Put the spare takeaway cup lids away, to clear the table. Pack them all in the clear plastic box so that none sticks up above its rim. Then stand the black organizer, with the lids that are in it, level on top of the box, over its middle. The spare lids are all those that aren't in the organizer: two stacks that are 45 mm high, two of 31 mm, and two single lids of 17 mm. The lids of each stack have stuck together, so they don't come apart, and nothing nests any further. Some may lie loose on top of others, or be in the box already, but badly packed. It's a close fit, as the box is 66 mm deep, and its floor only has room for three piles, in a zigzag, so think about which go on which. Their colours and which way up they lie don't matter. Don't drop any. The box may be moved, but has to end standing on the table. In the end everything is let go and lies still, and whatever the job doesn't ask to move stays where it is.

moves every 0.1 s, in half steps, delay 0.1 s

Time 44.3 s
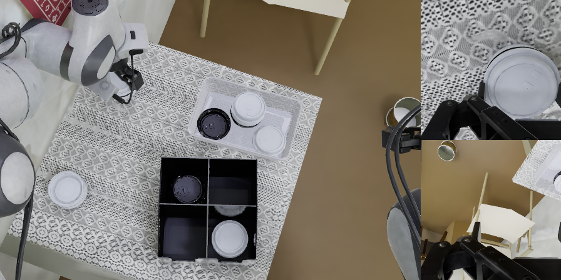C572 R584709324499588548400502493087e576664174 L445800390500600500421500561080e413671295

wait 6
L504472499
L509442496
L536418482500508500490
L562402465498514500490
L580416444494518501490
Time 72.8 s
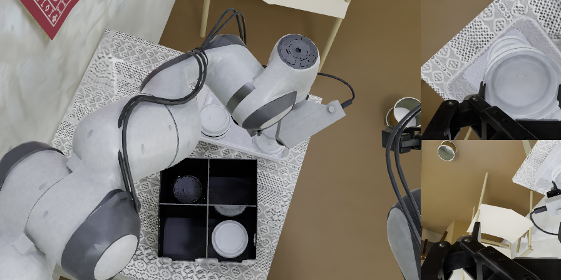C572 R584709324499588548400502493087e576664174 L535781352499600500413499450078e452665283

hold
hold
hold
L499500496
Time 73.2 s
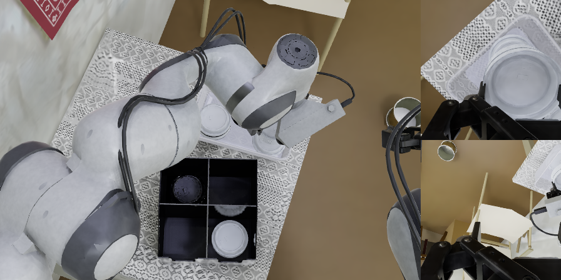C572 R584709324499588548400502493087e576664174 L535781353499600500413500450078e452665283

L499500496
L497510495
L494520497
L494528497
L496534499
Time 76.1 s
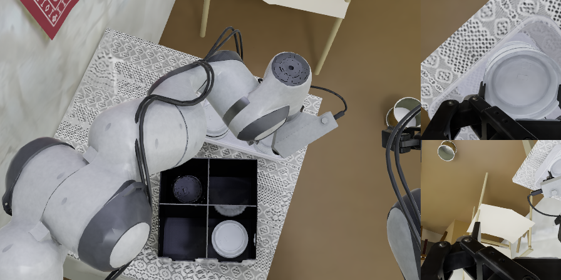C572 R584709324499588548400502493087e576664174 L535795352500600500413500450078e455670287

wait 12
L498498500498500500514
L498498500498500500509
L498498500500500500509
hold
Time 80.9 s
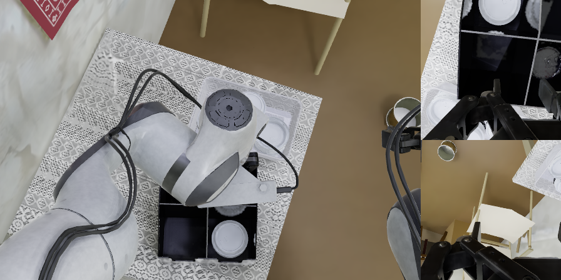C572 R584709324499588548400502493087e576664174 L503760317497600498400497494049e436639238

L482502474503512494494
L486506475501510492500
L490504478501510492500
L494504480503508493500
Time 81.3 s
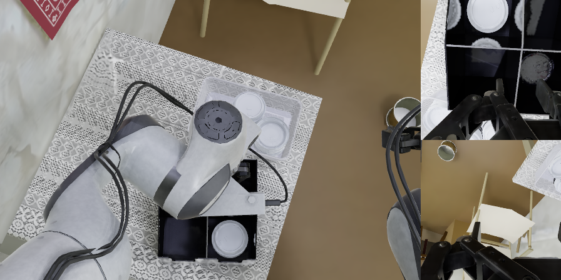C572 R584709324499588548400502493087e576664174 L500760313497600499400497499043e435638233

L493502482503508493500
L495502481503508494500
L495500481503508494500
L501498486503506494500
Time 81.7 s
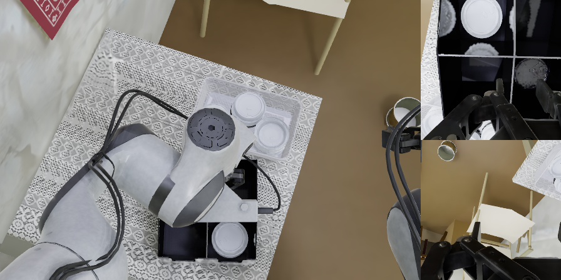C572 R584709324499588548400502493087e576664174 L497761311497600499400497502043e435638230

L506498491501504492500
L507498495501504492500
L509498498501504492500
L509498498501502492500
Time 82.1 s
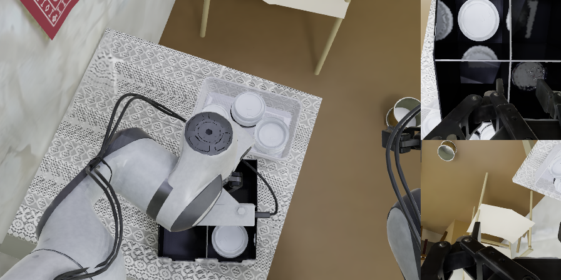C572 R584709324499588548400502493087e576664174 L496761310497600499400497503043e434638228

L511498496501502492500
L509498496501502494500
L505498497
hold
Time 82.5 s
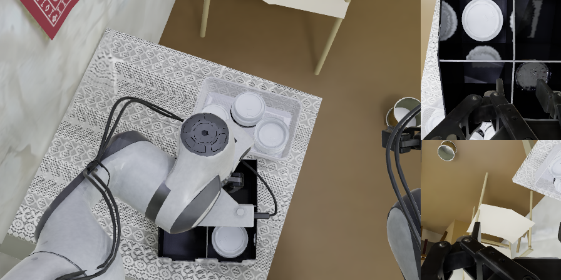C572 R584709324499588548400502493087e576664174 L498761310500600499400500504043e434638228

hold
hold
hold
hold
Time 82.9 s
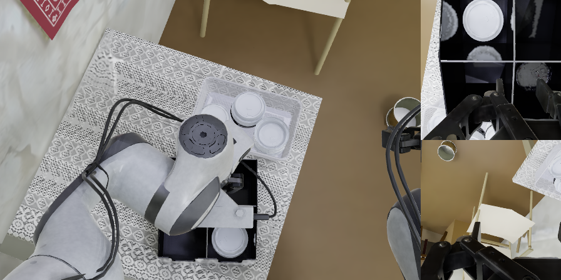C572 R584709324499588548400502493087e576664174 L498761310500600500400500505043e434638227

L502520500
L502538500
L504556501
L506568501
L509572504
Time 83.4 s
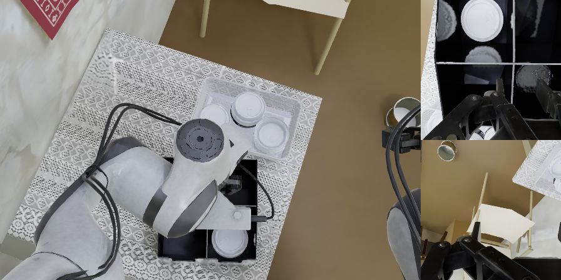C572 R584709324499588548400502493087e576664174 L497764309501600501400501504043e434638229

L509570506499498504500
L509558508
L509548508
L507532507
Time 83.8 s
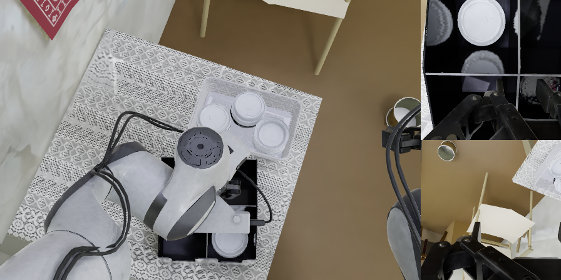C572 R584709324499588548400502493087e576664174 L497773309502600500400502504043e436638235

L504520509
L504512509501498504460
L504508509501498504460
L504508509502498502460
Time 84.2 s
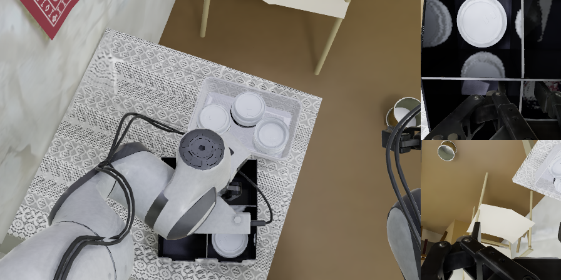C572 R584709324499588548400502493087e576664174 L498775309501600500400501504034e436639238

L505506507500500502470
L505504507500500502480
L505502507500500500489
L501502504498500500495
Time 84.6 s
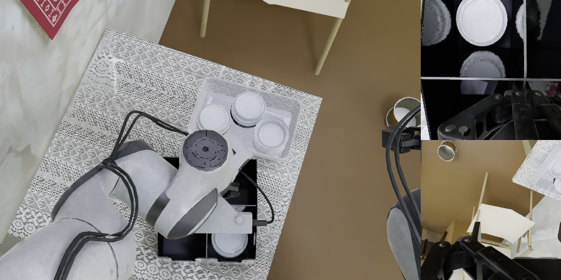C572 R584709324499588548400502493087e576664174 L498776310500600501400500504004e437639239

L502500502498500500495
L502500502498500500495
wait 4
L502488502
L502476502
L500444500
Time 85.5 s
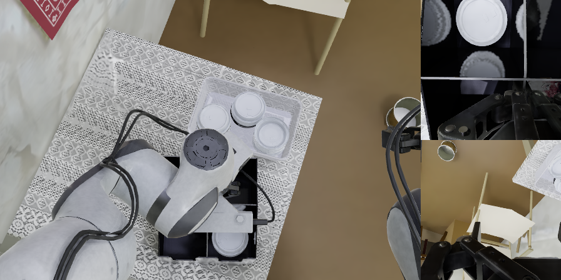C572 R584709324499588548400502493087e576664174 L498776310500600501400500503004e437639239

L500412500
L500384498
L498362498
L506364513502506498495
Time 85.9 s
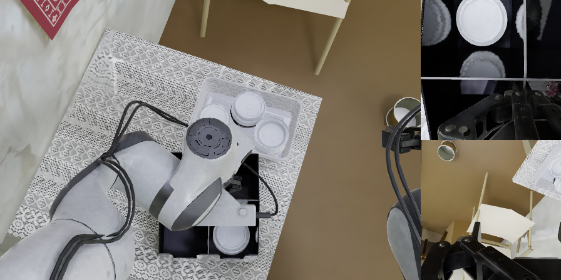C572 R584709324499588548400502493087e576664174 L499769311499600499400499503004e436638237

L514374531502508498495
L527408552503512496495
L534440566500514498495
L532464569498514500495
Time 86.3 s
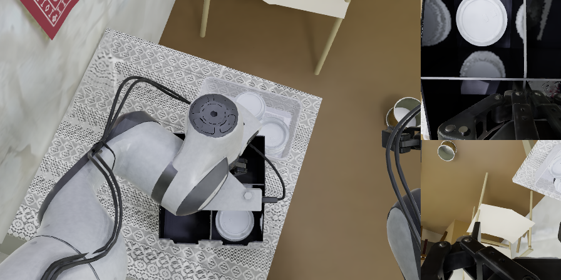C572 R584709324499588548400502493087e576664174 L501755317500600501400500505004e435638233

L534480578496516499495
L539486585496516499495
L538484580496516501495
L539482583496516501495
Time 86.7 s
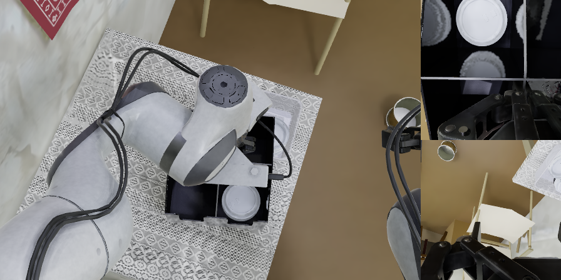C572 R584709324499588548400502493087e576664174 L506754329501600502401500510004e436639243

L541478585496516501495
L540476581498516502495
L541476583498516502495
L543476585498516502495
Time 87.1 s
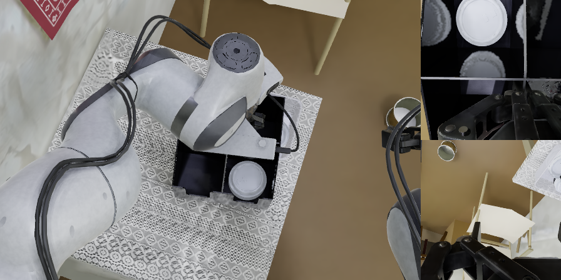C572 R584709324499588548400502493087e576664174 L511755341501600501401501516004e438643256

L540476579498516502495
L542476577498516502495
L542476569498516502495
L539476560500516502495
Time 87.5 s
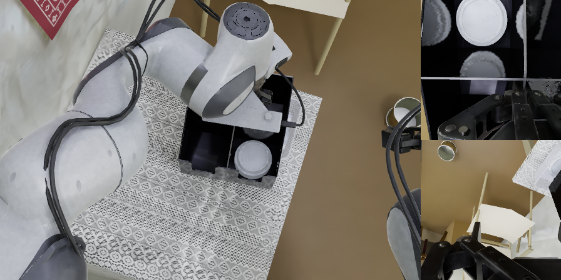C572 R584709324499588548400502493087e576664174 L515755353501600500402501521004e440649268

L535474551500514502495
L526472535500512502495
L521476526499510504495
L519478520499510504495
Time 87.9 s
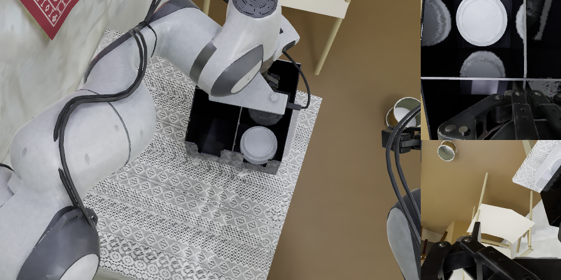C572 R584709324499588548400502493087e576664174 L519756361502600500403502524004e442654275

L515480515501510504495
L516482511501510504495
L514482511501510504495
L513480509499510504495
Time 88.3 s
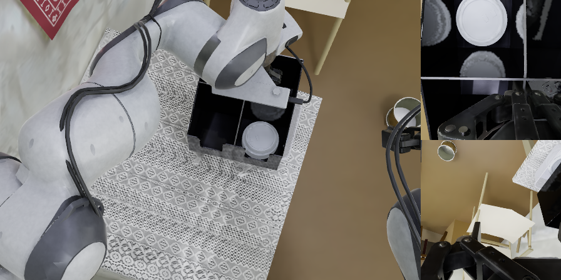C572 R584709324499588548400502493087e576664174 L520758365501600500403502525004e443657278

L512480510500510502495
L511476506502508502495
L510474502502508502495
L507474497501508504495
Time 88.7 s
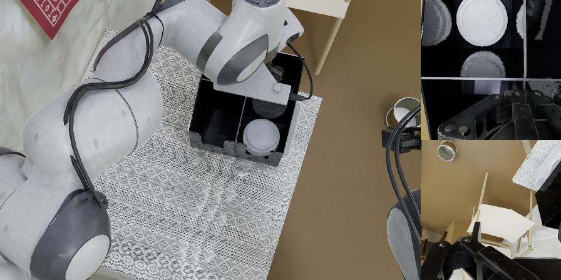C572 R584709324499588548400502493087e576664174 L521759367502600499403502526004e444659280

L507474495501508504495
L507474495501508504495
L505472495501508504495
L505474495502506502495
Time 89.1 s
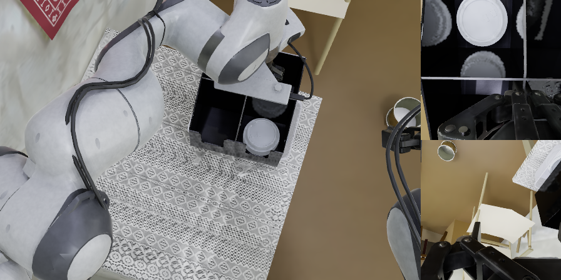C572 R584709324499588548400502493087e576664174 L522758367501600500404501527004e444659280

L503478494
L497486495
L493490495
L491494494
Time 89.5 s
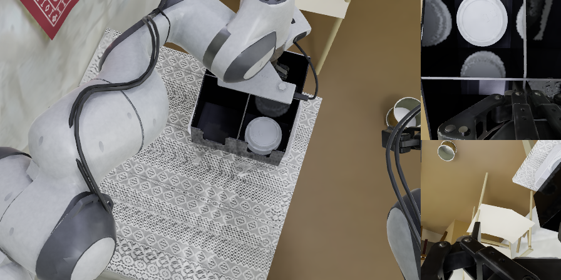C572 R584709324499588548400502493087e576664174 L523756367500600500405500530004e446659280

L493496495
L495500493
L498502491
L500504492
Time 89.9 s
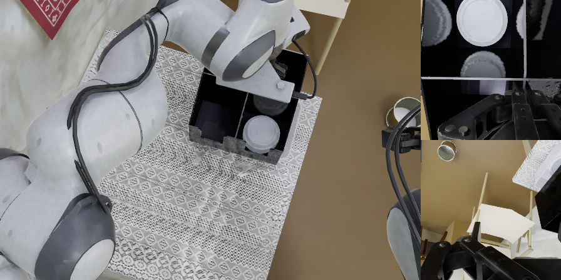C572 R584709324499588548400502493087e576664174 L522755367500600501405500530004e445658279

L501502494
hold
hold
hold
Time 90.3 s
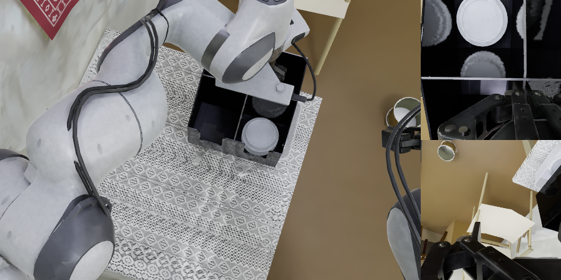C572 R584709324499588548400502493087e576664174 L522755366499600500405499530004e445658279

hold
hold
hold
hold
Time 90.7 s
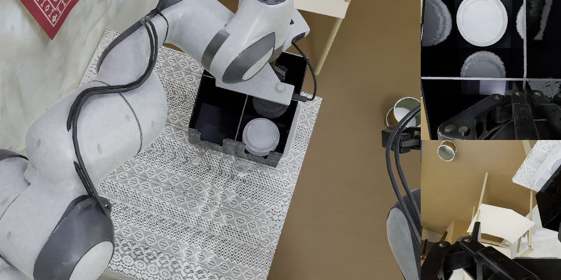C572 R584709324499588548400502493087e576664174 L522755366500600500404500530004e445658279

hold
L502508502
L502516502
L502518502
L502520502
L504522503
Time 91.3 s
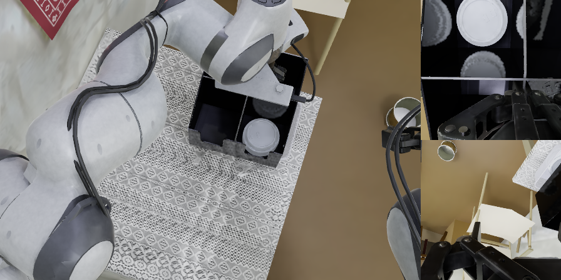C572 R584709324499588548400502493087e576664174 L522756366500600500404500529004e445658279

L504522503
L506522503
L505518505
L507514505
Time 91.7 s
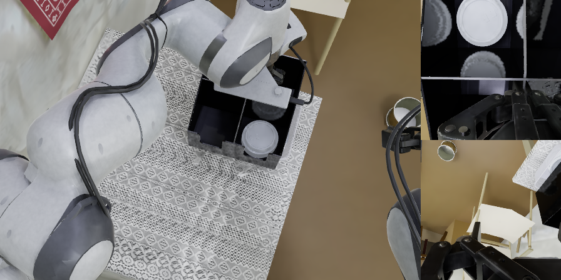C572 R584709324499588548400502493087e576664174 L521758365500600500404500529004e445658279

L507512505
L507510505
L507510505
L507510505
L507510505
L507508505
L507508505
L507508505
L505508505
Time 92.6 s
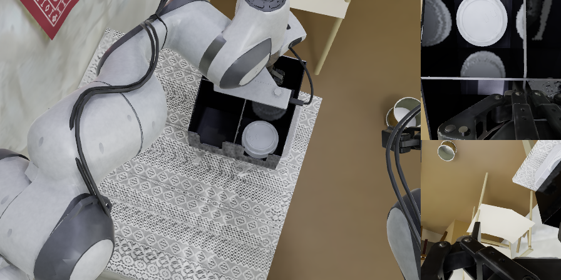C572 R584709324499588548400502493087e576664174 L522759366501600500404500529004e445658279

L506508503500500502535
L504508503500500502535
L502508500500500502533
L494506499500500502524
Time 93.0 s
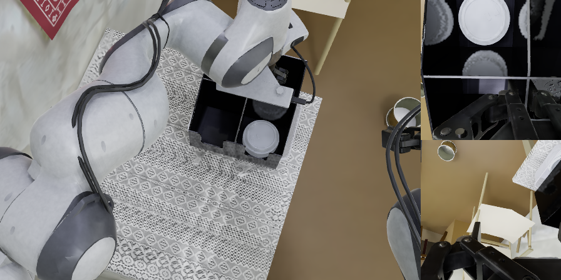C572 R584709324499588548400502493087e576664174 L523760366501600500405501530020e446659280

L490502500500500502515
L490496500500500502506
L490496500
L492496499
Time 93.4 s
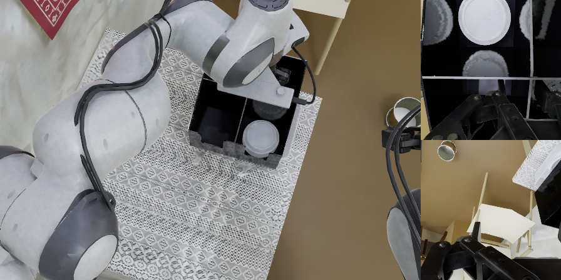C572 R584709324499588548400502493087e576664174 L523760367501600500405501530039e446660281

L493496497
L493496495
L495496495
L495496495
L495496495
L495496495
L497496495
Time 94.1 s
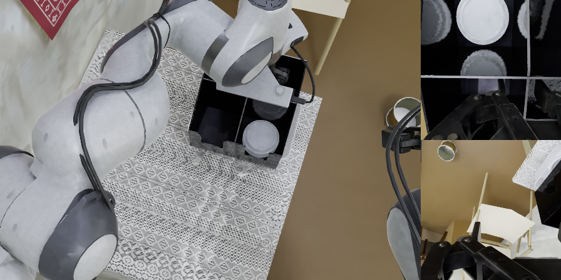C572 R584709324499588548400502493087e576664174 L523760367501600500404501530039e446660281

L499466496
L499438496
L498414498
L501400496
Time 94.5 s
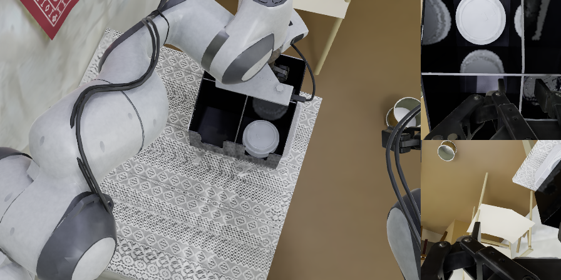C572 R584709324499588548400502493087e576664174 L522756367499600500404499529039e445658279

L484400499498500498506
L467406500497500495506
L446432504495502493518
L429454507495502493514
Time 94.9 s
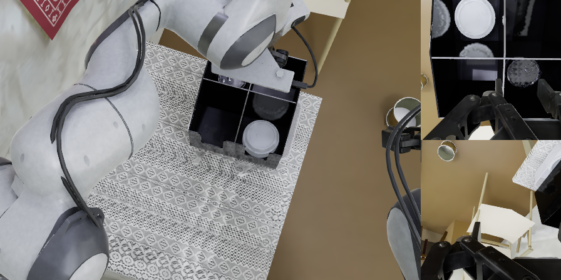C572 R584709324499588548400502493087e576664174 L518741368497600502404497528047e444655275

L421472507495502493511
L416486504495502495515
L414490500495504495514
L421490497495504495510
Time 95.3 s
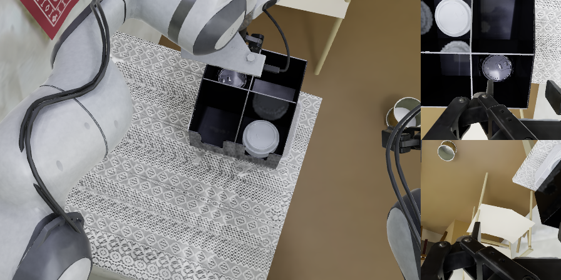C572 R584709324499588548400502493087e576664174 L505735372497600502404497528067e439651272

L442492493495504493500
L453494491495504493514
L463496491497504493514
L467496492497504493513
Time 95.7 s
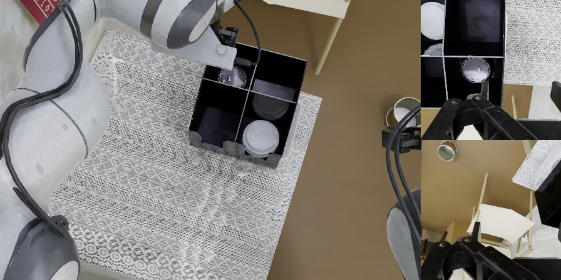C572 R584709324499588548400502493087e576664174 L494733373497600501404497528078e436649269

L471498492497502493505
L477498492497502493500
L481500492497504493500
L487500491497504493500
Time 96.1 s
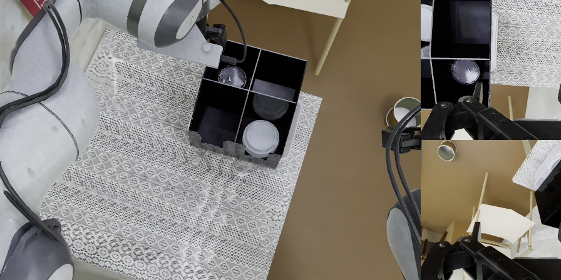C572 R584709324499588548400502493087e576664174 L488732374497600501404497528087e434648268

L489500492497504493500
L489500492497502493500
L489500494497502493500
L493502493497502493500
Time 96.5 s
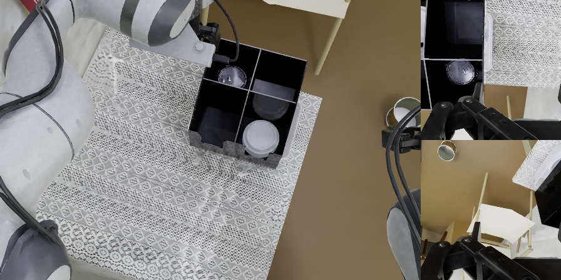C572 R584709324499588548400502493087e576664174 L486731374497600501404497528087e434647267

L500504492497504493500
L504504489497504493500
L506504489498504491500
L508504489498502491500
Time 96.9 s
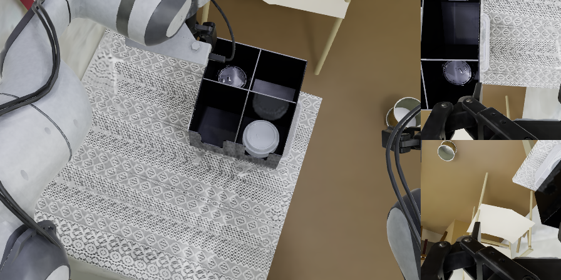C572 R584709324499588548400502493087e576664174 L484731374497600501404496528087e433647267

L508504491498502491500
L505504495499502494500
L502502498
L504502503
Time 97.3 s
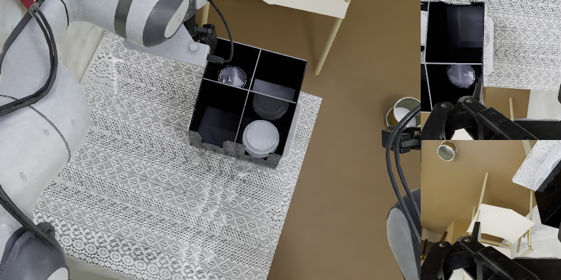C572 R584709324499588548400502493087e576664174 L485731373499600499404499529087e433647266

L503502505
L503502505
L503502505
L502500502
